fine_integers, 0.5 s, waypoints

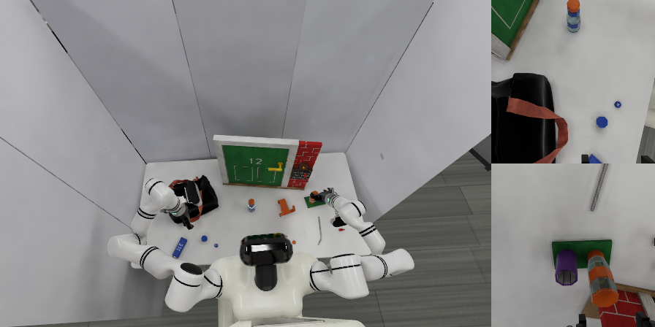R 402 -313 156, 56 10 -82, -17 99 0, 60. L 277 290 276, 2 -10 -99, -97 -25 1, 60. Camera -85 50 1371, 49 -1 -87, -6 -100 -2
40213,-31350,15609,-2174,25234,683,5960,27723,28982,27579,24314,-18753,1235,5960

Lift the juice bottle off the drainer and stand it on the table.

41421,-30933,10513,-2152,25235,699,5960,27714,28972,27571,24322,-18739,1234,5960
